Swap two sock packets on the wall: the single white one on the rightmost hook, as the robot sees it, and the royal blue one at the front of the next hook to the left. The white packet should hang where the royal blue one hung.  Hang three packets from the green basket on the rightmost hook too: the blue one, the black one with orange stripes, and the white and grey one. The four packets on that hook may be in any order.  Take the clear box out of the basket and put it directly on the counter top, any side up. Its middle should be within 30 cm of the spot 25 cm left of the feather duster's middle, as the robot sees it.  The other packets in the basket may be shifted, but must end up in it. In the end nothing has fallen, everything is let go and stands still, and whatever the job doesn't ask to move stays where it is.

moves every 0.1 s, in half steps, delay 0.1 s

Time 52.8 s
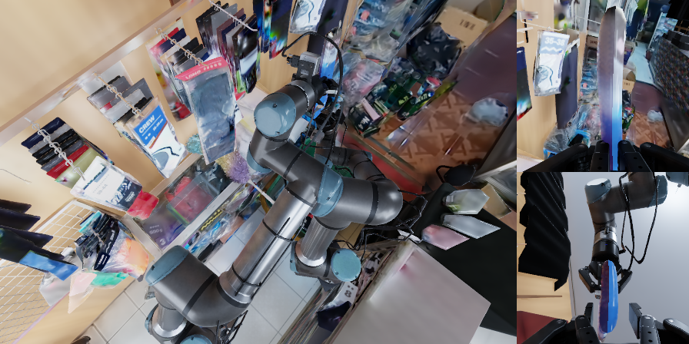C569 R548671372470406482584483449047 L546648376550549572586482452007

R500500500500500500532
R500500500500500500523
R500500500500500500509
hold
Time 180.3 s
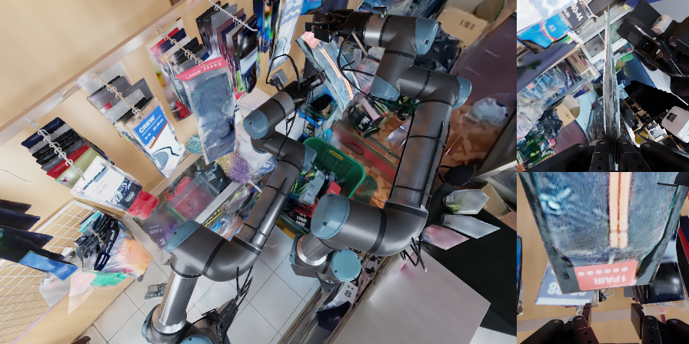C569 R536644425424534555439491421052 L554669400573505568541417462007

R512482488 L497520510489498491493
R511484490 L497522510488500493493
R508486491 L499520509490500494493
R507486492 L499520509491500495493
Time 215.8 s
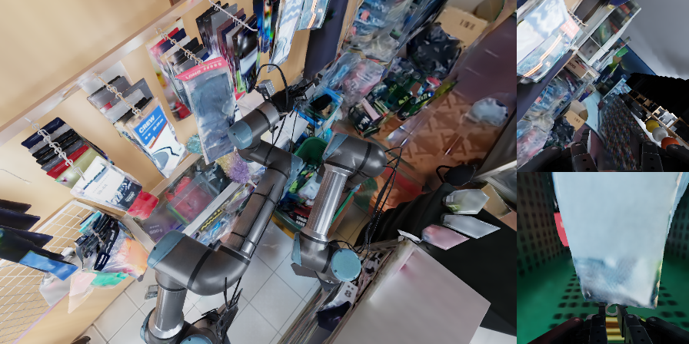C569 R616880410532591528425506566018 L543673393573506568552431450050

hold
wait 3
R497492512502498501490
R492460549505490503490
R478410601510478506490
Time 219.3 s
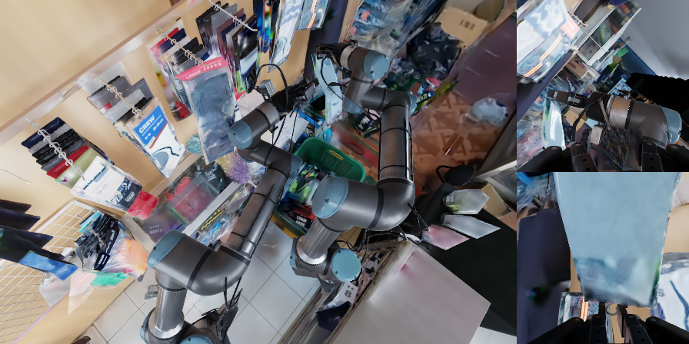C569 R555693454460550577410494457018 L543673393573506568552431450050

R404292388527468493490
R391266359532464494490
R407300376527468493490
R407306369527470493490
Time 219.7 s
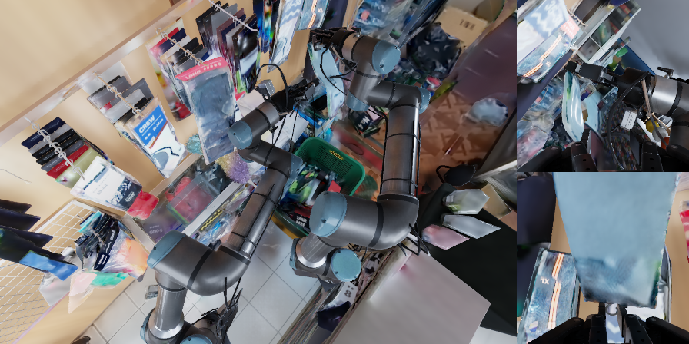C569 R543668441451542576416502445018 L543673393573506568552431450050

R428350391522476495490
R447396421515484498490
R467436450510490499490
R482466472505494499490
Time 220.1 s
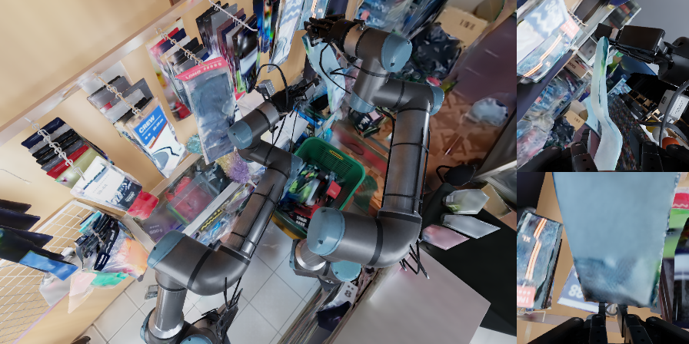C569 R534648428444536575423509437018 L543673393573506568552431450050

R489484487
R494492491
R496496495
R497498498
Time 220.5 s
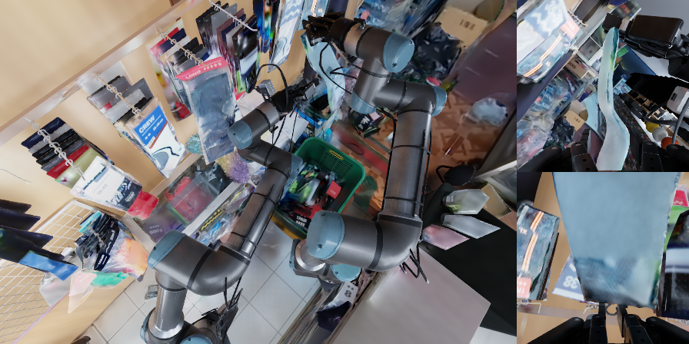C569 R533646426443535574424511436018 L543673393573506568552431450050

hold
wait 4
L514498511
L542496535498500496500
L572496555494500494500
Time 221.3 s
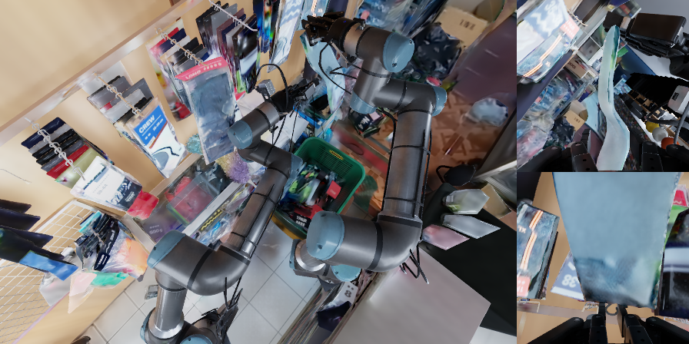C569 R532645426443535574424511436018 L543672394573506568552431450050

L580500560492500493500
L565502547494500494500
L542504530
L525504517
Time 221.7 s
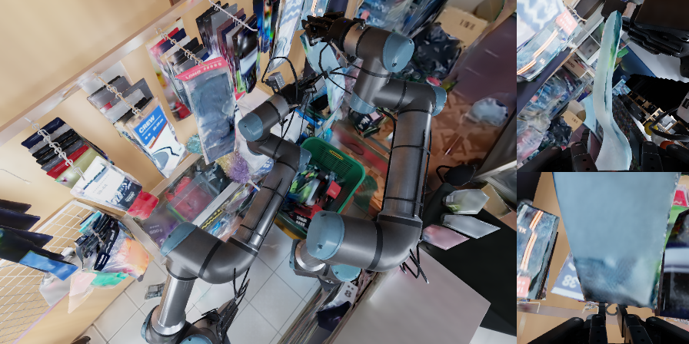C569 R532645426443535574424511436018 L551672400573506568551429451050

L514504508
L507504504
L503504502
L502504501
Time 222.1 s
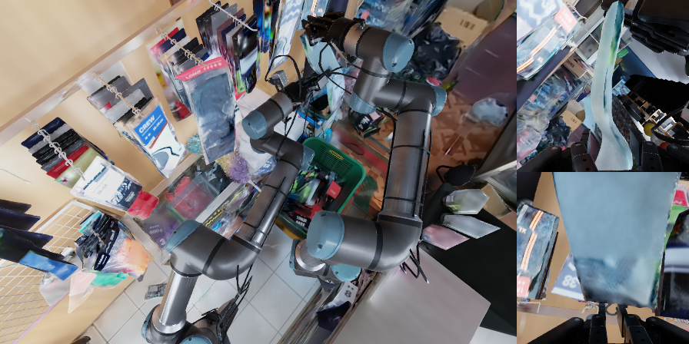C569 R532645426443535574424511436018 L553672401573505568550428451050

hold
hold
hold
L500500500500500500460
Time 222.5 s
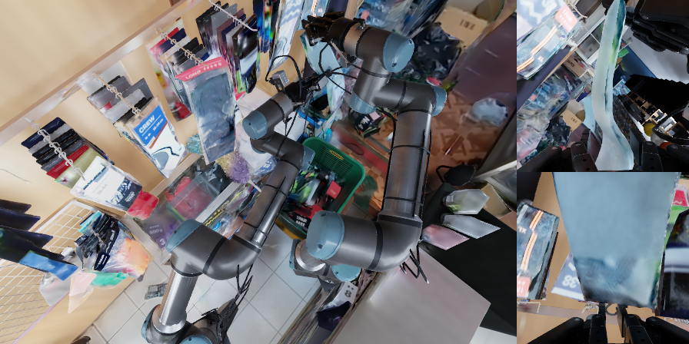C569 R532645426443535574424511436018 L553672401573506568550428452050

L500500500500500500460
L500500500500500500460
hold
L500500500500500500464
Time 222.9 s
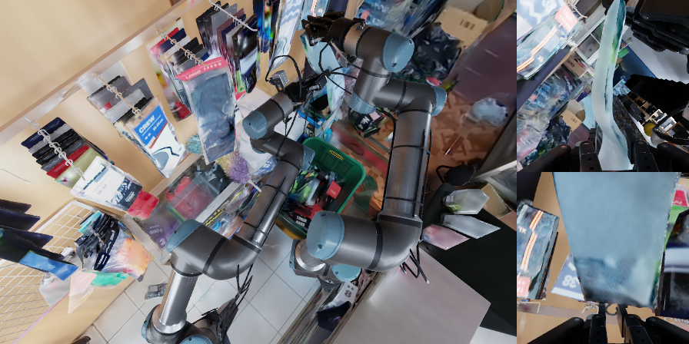C569 R532645426443535574424511436018 L553672401573506568550428452036

L500500500500500500480
L500500500500500500490
L500500500500500500490
L500500500500500500493
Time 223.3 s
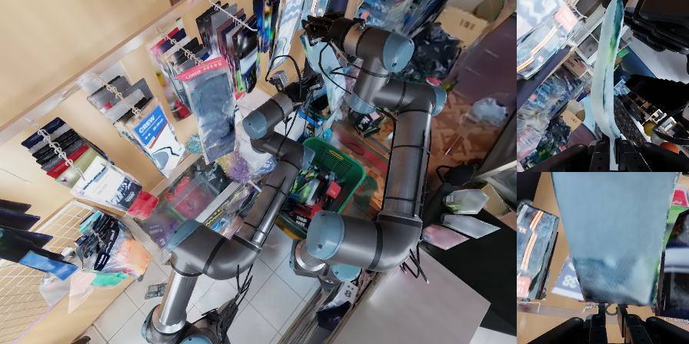C569 R532645426443535574424511436018 L553672401573506568550428452007

L500500500500500500494
L500500500500500500494
R500498500500500500534
R500498500500500500534
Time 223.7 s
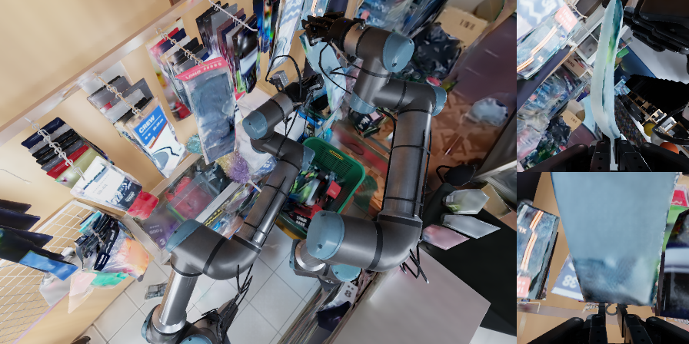C569 R533645426443535574424511436018 L553672401573506568550428452007

R500498500500500500534
R500498500500500500534
R504490493500500500525 L500500500494500494494
R507484488500500500510 L500500500487498490494
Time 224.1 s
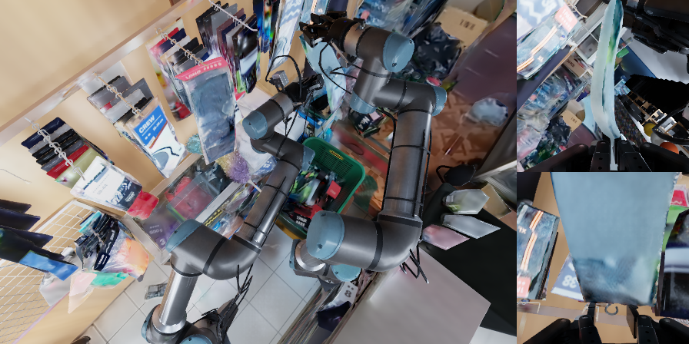C569 R533645426443535574424511436046 L553672401573506568550428452006

R512478484 L500500500483498485494
R513476482 L500500500482498484495
R513476482 L500498500482498484495
R512476484 L500496500483498485495
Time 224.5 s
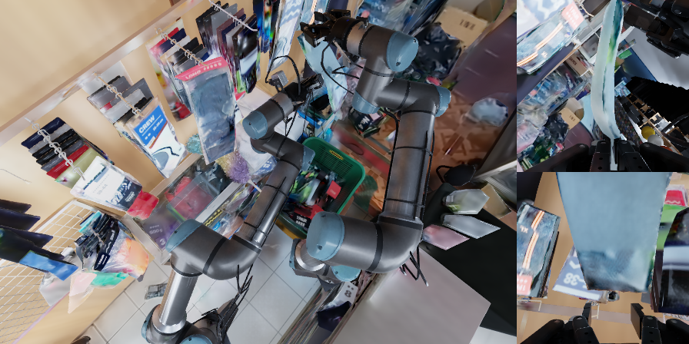C569 R533643425443535574424511436051 L553672402573506568547424456006

R511478486 L498496499483500485495
R509480485 L498494499485500486495
R508482486 L499494497488500486495
R507482488 L498494499488500488495
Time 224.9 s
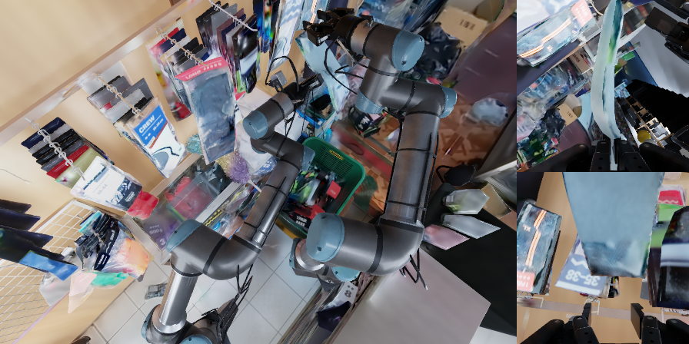C569 R535641423443535574424511436051 L554673401573506568542417462006

R506486490 L498496499490498489495
R506486490 L498496499492498490495
R505488491 L498496499494498491495
R505488491 L498498499492498493495
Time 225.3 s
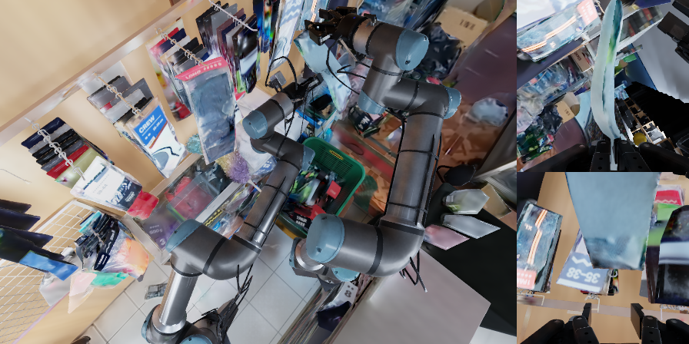C569 R536639421443535574424511436051 L553672401573506568538414466006

R504490493 L498496499494500494495
R506490494 L501494498494500494495
R506490494 L499494497494500494495
R504492493 L499494497494500494495
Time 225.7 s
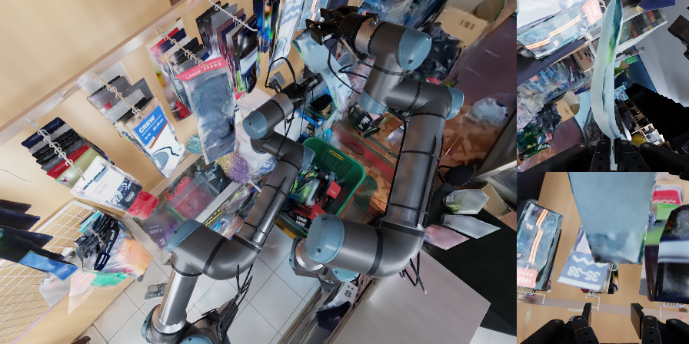C569 R537638421443535574424511436051 L553673402573506568536412469006

R504492493 L498494499496500495495
R503492495 L498494499496500495495
R503492495 L498494499496500495495
R503492495 L498494499496500495495
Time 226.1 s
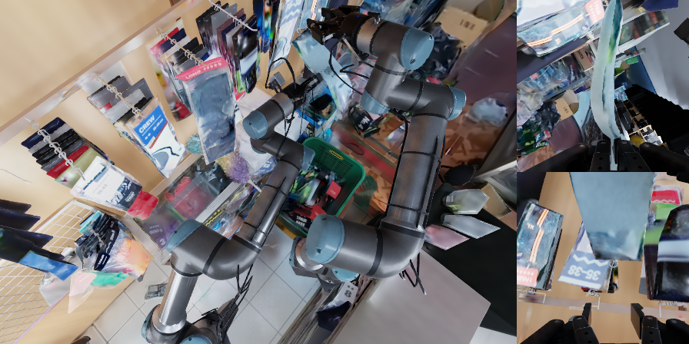C569 R537637420443535574424511436051 L553673402573506568534411471006

R503492495 L498494499496500495495
R503492495 L498496499496500495495
R503492495 L500496500496500495495
R503492495 L500498500496500495495
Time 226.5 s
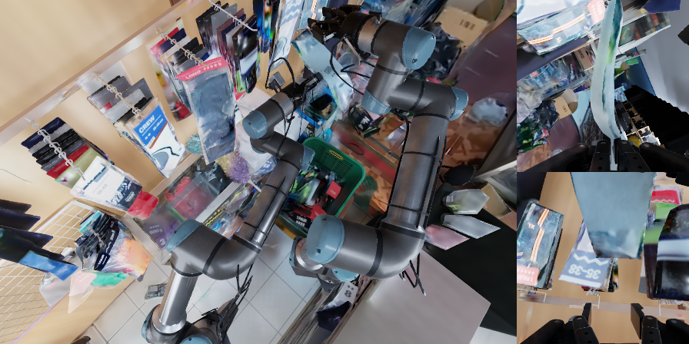C569 R537636419443535574424511436051 L553672401573506568532409473006

R503494495
R502496497
R502496497
hold
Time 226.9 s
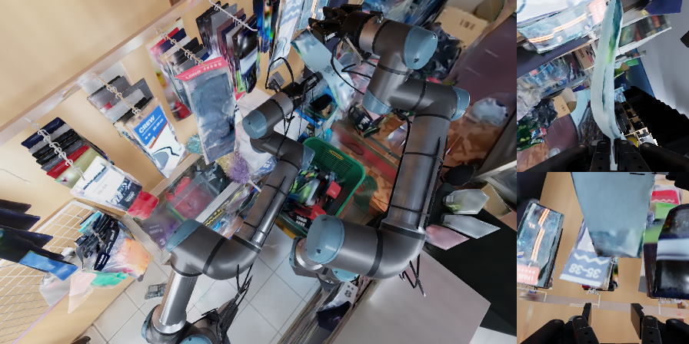C569 R538635419443535574424511436051 L553672401573506568530408475006

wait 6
R500504500
R505510499501498498500
R512518496504494498500
R521530492506490494500
R531542488511486490500
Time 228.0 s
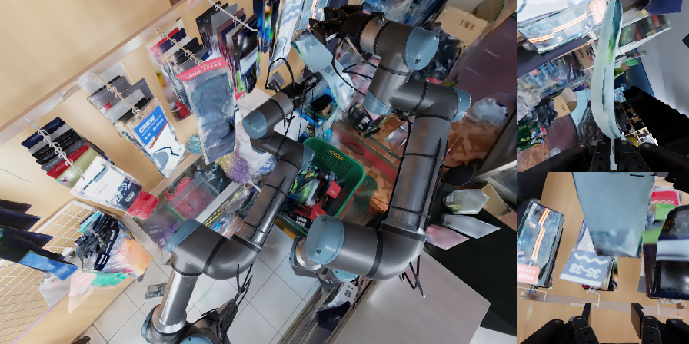C569 R539636418442535574425512435051 L553672401574506568530408474006

R541552483514482488500
R550562476519480488500
R558570470524478487500
R564576464529476487500
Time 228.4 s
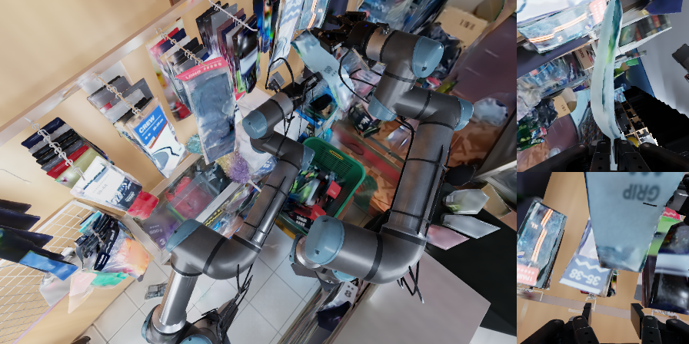C569 R543641416439533572430519431051 L553672401574506568531408474006

R571580456534474486500
R575582450539474486500
R580582441545476488500
R582580435551478489500
